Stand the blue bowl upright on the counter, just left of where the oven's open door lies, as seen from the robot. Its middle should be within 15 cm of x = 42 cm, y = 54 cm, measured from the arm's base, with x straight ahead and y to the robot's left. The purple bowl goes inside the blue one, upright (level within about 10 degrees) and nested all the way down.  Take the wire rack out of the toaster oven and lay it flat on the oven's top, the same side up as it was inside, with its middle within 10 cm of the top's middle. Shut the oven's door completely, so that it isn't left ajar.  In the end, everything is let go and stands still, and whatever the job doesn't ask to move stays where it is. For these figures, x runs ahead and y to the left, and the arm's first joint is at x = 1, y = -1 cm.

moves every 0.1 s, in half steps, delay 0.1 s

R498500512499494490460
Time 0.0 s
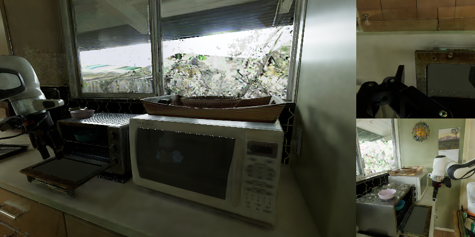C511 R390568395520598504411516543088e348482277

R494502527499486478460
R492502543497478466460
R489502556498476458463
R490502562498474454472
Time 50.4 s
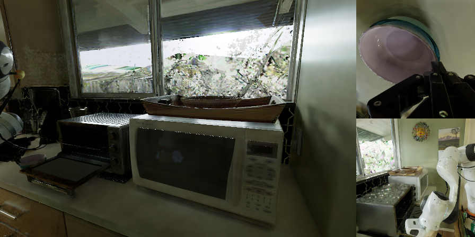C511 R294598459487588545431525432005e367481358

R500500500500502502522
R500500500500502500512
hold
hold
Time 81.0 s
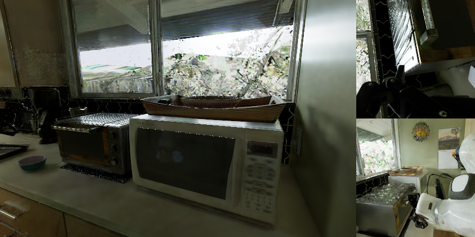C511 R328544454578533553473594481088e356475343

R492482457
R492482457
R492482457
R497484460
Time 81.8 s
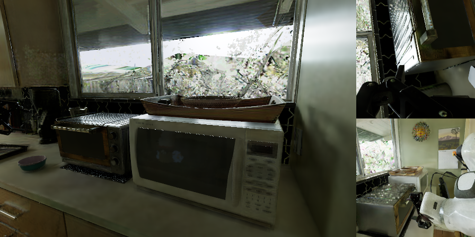C511 R325542452578533553473594481088e355475342

R504488469
R502490473
R504492481
R507496489
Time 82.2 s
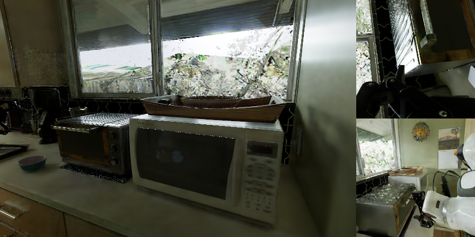C511 R325541449579534551472594481088e355475341

R508502497
R508504499
R504506501
R500504502
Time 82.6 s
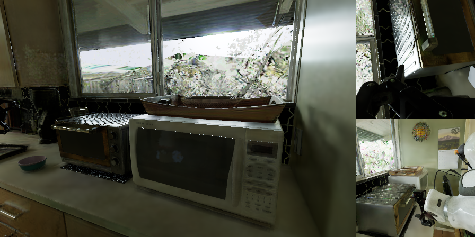C511 R326541447580533550473594481088e355474340

R496502503
R496500503
R497500505
R497500505
R497500505
R497500505
R497500505
R497500505
hold
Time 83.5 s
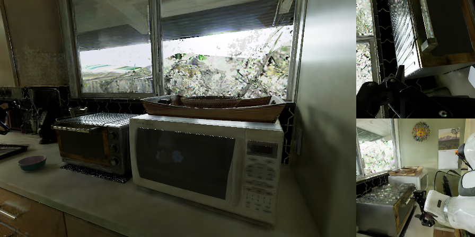C511 R326541447580533551473594481088e355474339

hold
hold
hold
hold
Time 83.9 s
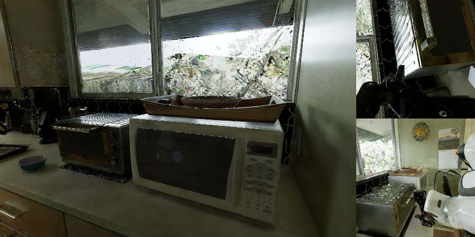C511 R325541448579533551473594481088e355474339

hold
hold
hold
hold
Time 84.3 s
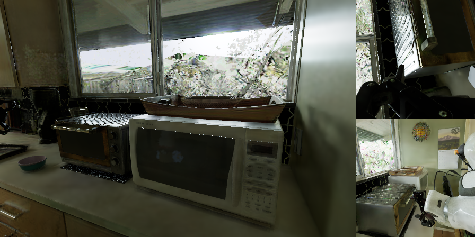C511 R325541448579533551473594481088e355474339

hold
hold
hold
hold
